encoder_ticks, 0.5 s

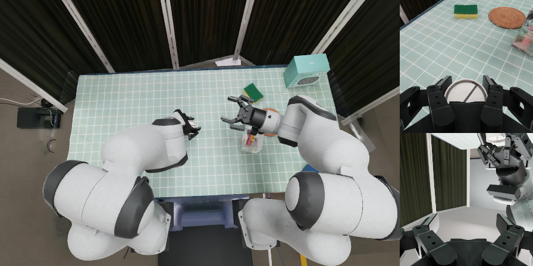R joints -8 -7 -5 -159 97 94 -17, 421 -100 283, 37 93 1, -93 37 0, 85. L joints -29 0 5 -153 -118 152 102, 416 30 121, 38 -62 -69, -85 -52 -1, 48. Camera 52 20 1127, 30 -1 -95, -4 -100 0
1955,1969,1986,243,3146,3115,1855,85,1721,2043,2108,306,709,3782,3205,48

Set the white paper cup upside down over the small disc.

1955,1969,1986,243,3146,3115,1855,85,1725,2129,2115,345,637,3759,3293,48
